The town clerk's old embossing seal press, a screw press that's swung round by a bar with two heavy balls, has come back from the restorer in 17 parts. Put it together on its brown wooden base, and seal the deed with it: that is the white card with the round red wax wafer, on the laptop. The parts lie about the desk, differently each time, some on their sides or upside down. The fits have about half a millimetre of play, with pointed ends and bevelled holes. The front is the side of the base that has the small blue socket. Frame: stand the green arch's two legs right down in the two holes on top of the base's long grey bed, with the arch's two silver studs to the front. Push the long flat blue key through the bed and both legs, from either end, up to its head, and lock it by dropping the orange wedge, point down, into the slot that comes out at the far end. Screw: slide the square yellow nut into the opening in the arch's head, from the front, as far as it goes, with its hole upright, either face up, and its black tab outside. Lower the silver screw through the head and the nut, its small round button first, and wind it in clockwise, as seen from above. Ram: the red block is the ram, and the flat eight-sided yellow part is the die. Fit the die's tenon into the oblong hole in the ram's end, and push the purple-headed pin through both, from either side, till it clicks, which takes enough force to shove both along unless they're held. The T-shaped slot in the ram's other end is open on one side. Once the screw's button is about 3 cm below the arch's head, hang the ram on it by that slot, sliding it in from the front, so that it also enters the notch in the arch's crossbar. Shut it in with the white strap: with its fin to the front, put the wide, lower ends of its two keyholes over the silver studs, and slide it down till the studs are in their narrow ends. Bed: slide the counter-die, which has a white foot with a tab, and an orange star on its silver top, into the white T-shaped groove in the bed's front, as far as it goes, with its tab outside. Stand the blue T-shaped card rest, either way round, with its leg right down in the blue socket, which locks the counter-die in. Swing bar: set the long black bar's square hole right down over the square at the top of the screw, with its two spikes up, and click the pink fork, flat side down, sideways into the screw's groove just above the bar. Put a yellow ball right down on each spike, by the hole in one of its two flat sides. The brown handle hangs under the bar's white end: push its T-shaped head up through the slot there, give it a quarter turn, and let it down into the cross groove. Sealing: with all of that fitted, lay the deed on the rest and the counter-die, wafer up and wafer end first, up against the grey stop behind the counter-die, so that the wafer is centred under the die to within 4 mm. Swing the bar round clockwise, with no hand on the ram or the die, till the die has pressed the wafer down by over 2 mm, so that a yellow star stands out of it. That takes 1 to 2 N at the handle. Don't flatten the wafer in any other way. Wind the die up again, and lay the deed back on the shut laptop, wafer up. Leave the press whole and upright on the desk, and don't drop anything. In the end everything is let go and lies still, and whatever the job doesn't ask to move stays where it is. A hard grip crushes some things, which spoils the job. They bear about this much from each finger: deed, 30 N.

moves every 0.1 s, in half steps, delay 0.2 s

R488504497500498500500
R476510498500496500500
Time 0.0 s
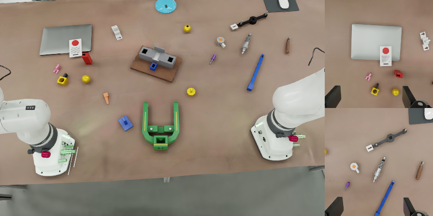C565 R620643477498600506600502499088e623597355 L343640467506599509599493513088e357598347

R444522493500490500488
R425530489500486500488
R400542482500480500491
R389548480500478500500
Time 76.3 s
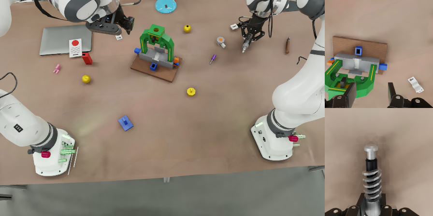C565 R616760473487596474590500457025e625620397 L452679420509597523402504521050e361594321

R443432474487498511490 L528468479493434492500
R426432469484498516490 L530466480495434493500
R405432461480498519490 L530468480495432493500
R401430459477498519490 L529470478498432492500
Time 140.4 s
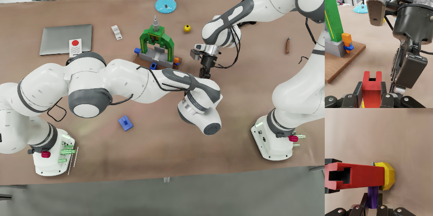C565 R542760398477574436495564576016e615617394 L533745396495550586600500506029e436647338

R494500499
R494500499
R494500499
R494500499
R494500499
R498500499500500500514
R500500500500500500510
R501496503500500500510
R504490509 L496500500
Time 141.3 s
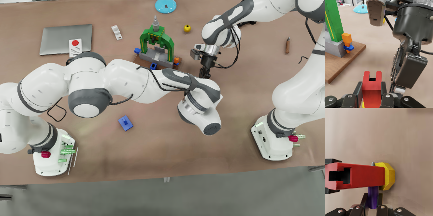C565 R542760398478574436495564576020e615617394 L533745396495550586600500506029e436647338

R508478518 L496500500
R513466526 L496500500
R518454538501504498500 L496500500
R519446543502506497500
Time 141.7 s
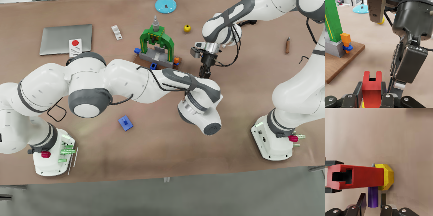C565 R542758401477574437495564577025e616616393 L534745396495550586600499506029e436647338

R526434554507518492525 L497494498
R530426561512528486525 L498488499
R541420572520540481521 L499472502
R546420577523548476513 L499458502
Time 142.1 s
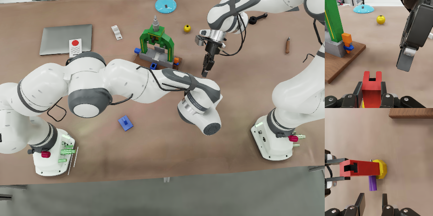C565 R546746412474577442506561579033e617610384 L533745396495550586600500506029e435646338

R554430586526554476500 L483446509500504500490
R560438588525556473500 L469444514500508500490
R566450589526556471500 L441448531500514500490
R569456588526556471500 L423450541501518498490
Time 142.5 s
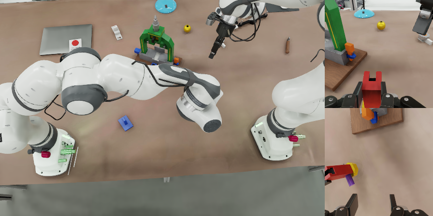C565 R556730430472590467546542578050e616600364 L531737397496550586600500505029e432639339

R573472586528556472500 L402460550501522498490
R577482583528556472500 L396462553499524497490
R570492570524548475500 L390470555499526497490
R560496560519540479500 L391472557501526498490
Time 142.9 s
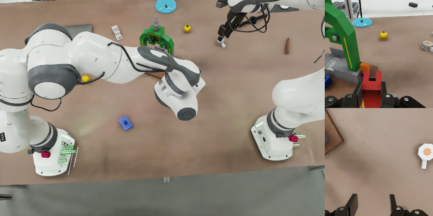C565 R571721450483599496581516556050e615597353 L514727406507550586600500492029e416620342

R542502540513528485500 L392482556501526498490
R526506527509518489500 L399486555501526498490
R510502510503508495500 L420492555499522497490
R506498506 L437494558499518497490
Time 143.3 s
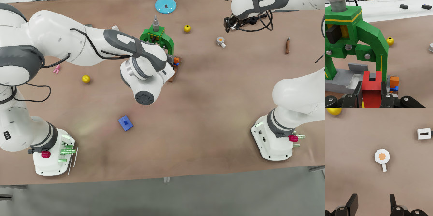C565 R581720460497599511594499534050e615597353 L493723416521550584597500476029e399606343

L475500552501512498490
L490504545500508500490
L511502529
L513502521
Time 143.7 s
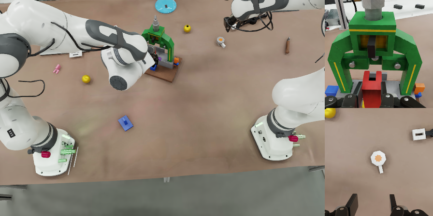C565 R582720462499599513595497531050e615597354 L478722429531550581593499464029e389602345

L508500509
L505498503
L504496500
L504496500
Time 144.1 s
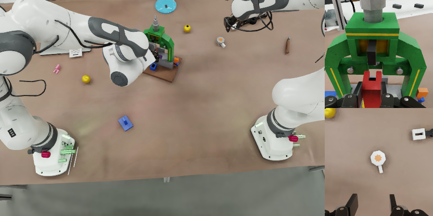C565 R582720462500599512595497531050e615597354 L480723433532550580593500463029e391604347

L504496500
L503496502
hold
hold
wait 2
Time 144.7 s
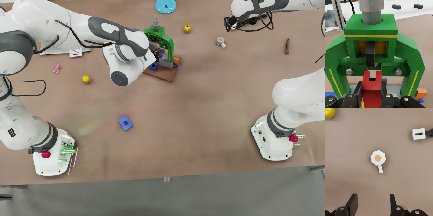C565 R582720462500599512595497531050e615597354 L480723433533550580593500462029e391604347

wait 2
L501498503
L501498505
L504496509
L506498513
L506500510
L506504510
L505502512
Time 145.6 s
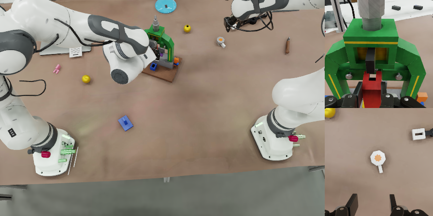C565 R582720462500599512595497531050e615597354 L481722435533550580593499462029e391604348

L506502510
L505502512
L507504511
L507502511
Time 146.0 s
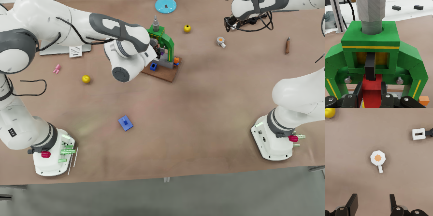C565 R582720462500599512595497531050e615597354 L481722437533550580593499462029e392605349

L505504512
L505500512
L506500510
L506500513
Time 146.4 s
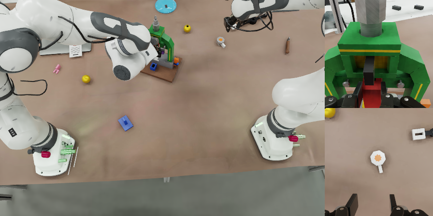C565 R582720462500599512595497531050e615597354 L482722439533550580593499462029e392605350

L507500516
L506500513
L506500510
L504500509
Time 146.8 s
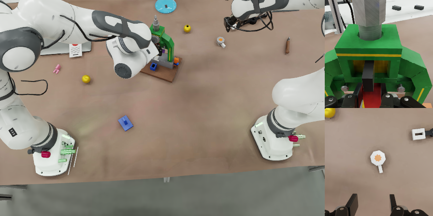C565 R582720462500599512595496531050e615597354 L483722441533550580593499462029e393606351

L503500506
L502500504
hold
hold
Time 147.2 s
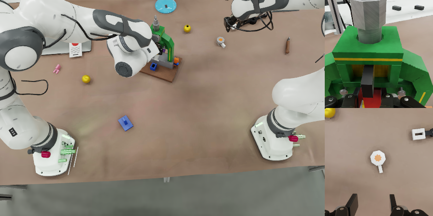C565 R582720462500599512595496531050e615597354 L484722443533550580593499462029e394607352

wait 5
L500500500500500500514
L498500499500500500510
L497496494500500500510
L494498487
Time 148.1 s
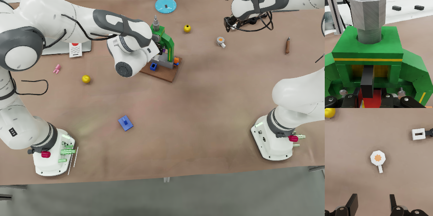C565 R582720462500599512595496531050e615597354 L484722443533550580593499462029e394607352

L487490474
L482484467
L475476456499498502500
L467472453500496504500
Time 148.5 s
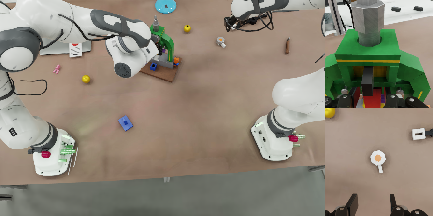C565 R582720462500599512595496531050e615597354 L484720441533550580592499462039e393606351

L446464453502494513492
L431460456502492520492
L407456465500486532495
L395456474499484541500
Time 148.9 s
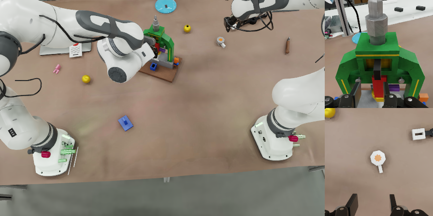C565 R582720462500599512595496531050e615597354 L475713431528550582593506464033e383600342

L388464491490482550500
L385472503483484553500
L391488529472486553500
L399498543464490551500
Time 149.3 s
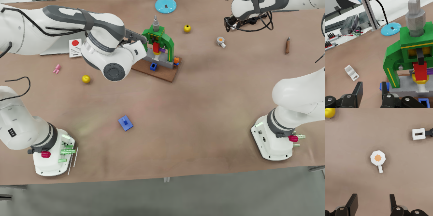C565 R582720462500599512595496531050e615597354 L457704428506555583591530473031e371595331

L415516564453498542500
L427524575447502536500
L439538590444510525500
L453542593444514516500
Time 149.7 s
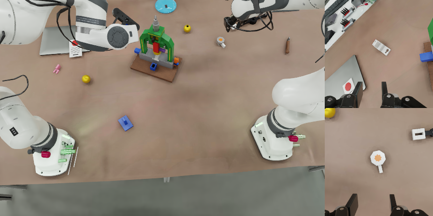C565 R582720462500599512595496531050e615597354 L433703439475573563575556464031e370596334

L479528557466510506500
L485532563469512498500
L484544576458520497500
L473562619453522489500
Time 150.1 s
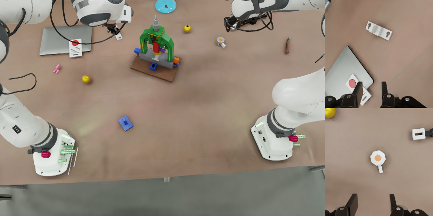C565 R582720462500599512595496531050e615597354 L423710455471587539565548441031e377600348

L485566623460526486500
L511564601467526481500
L510558603473524480500
L505564600479522481500
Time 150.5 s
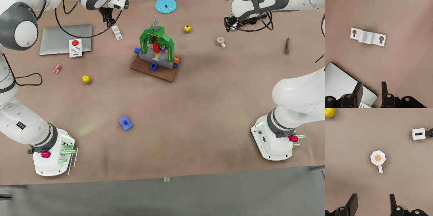C565 R582720462500599512595496531050e615597354 L419723477482597516554523419031e383611367

L510568587480518482500
L514556559486512488500
L509546544492508491500
L505530519498504496500
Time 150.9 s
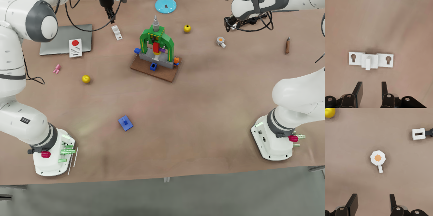C565 R582720462500599512595496531050e615597354 L420736496497600503543504410031e384629386

L502522508
L500510500
hold
hold
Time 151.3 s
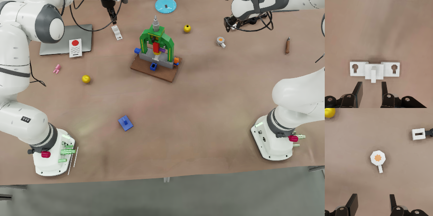C565 R582720462500599512595496531050e615597354 L421742500500600500541500409031e384637392

hold
L499510502
L499516502
L500534500
L500544500
L501550503
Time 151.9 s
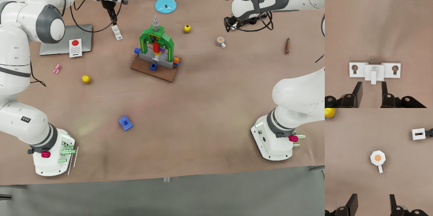C565 R582720462500599512595496531050e615597354 L421745500499600500541500409031e384638392

L501546503
L501536503
L499532502
L499524502
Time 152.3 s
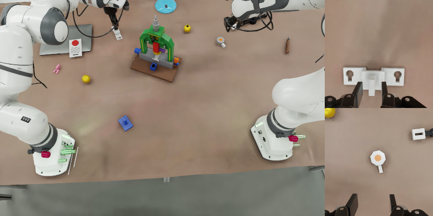C565 R582720462500599512595496531050e615597354 L421754500499600500541500409031e384642394

L499518502
L501506503499500497469
L502502501498500499469
L500500500498500499472
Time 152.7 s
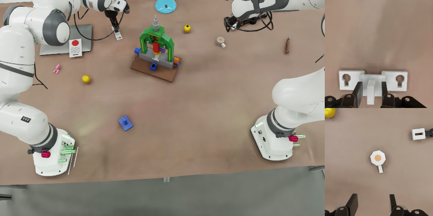C565 R582720462500599512595496531050e615597354 L421759500499600500541501409031e385645395

L501502498500500500482
L502502501500500500490
L500502500500500500490
L500494500500500500490
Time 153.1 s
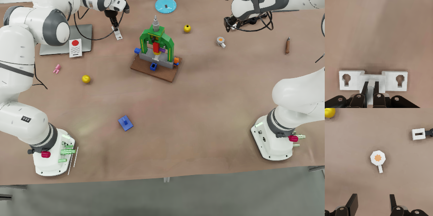C565 R582720462500599512595496531050e615597354 L421759500500600500541500409010e384645396

L500488500
L499470497
L499458495
L495444476504506505490
L494440462507510508490
L494436430513516514490
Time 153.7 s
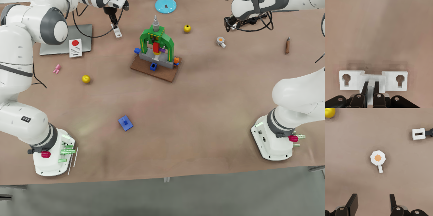C565 R582720462500599512595496531050e615597354 L421752500499600501540501408010e384640393

L492434414518520517490
L490436393523526520490
L490436386525530524490
L498438383530534529490
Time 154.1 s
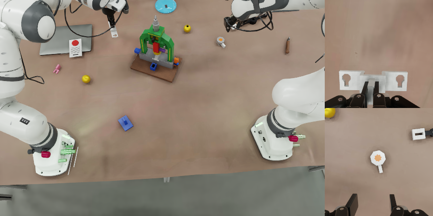C565 R582720462500599512595496531050e615597354 L420738486490599511526514404010e384622379

L504440385530538531490
L512446387534540533490
L514446395537542533490
L523452400538544534490
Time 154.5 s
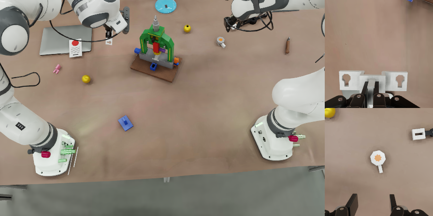C565 R582720462500599512595496531050e615597354 L422725462476590536493535407010e380604356

L527456405537544535490
L537466415537544535490
L542472423537544535490
L550480434537544535490
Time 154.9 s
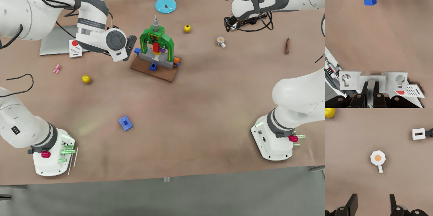C565 R582720462500599512595496531050e615597354 L428715441473569567452550428010e374597339

L553484440537546533490
L563492451537546533490
L565500459536544534490
L576512472537544535490
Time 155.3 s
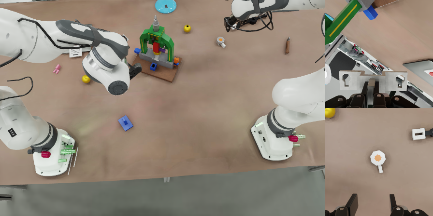C565 R582720462500599512595496531050e615597354 L440711427486542590419547465010e376597333

L583520481536546534490
L587530497535546532490
L594534508533544531490
L591538527529536526490
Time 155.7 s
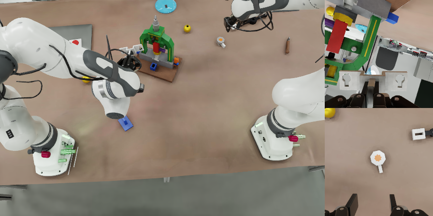C565 R582720462500599512595496531050e615597354 L454713420508519598404529502010e387600337

L583540541524528523490
L562528545514518515490
L545518542509512508490
L524506530504506505490
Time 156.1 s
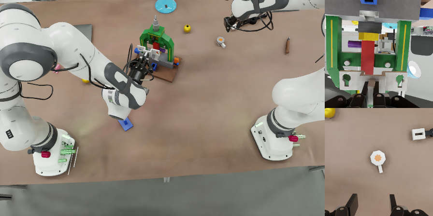C565 R582720462500599512595496531050e615597354 L474722425534502594406504534010e404611349

L513506521
L504502509
hold
hold
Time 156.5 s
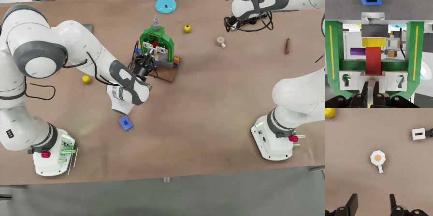C565 R582720462500599512595496531050e615597354 L479724431538500593407501538010e407615353

hold
L500500504
L502500508
L505500512
L507502516
L506502513501500498490
